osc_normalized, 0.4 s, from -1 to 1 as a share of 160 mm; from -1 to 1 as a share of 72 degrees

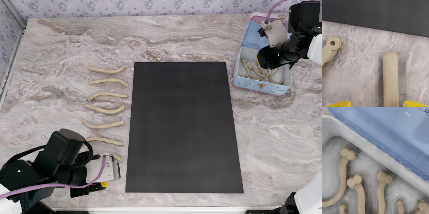R 471 -322 93, 49 5 -87, 32 -94 13, 23. L 127 175 38, 18 -43 -88, -98 -17 -11, 33. Camera 1 -1 704, 44 2 -90, 0 -100 -2

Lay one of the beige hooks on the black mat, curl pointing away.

[-0.017, 0.003, -0.165, 0.003, 0.048, -0.002, 0.53, 0.000, 0.000, 0.000, 0.000, 0.000, 0.000, 0.29]
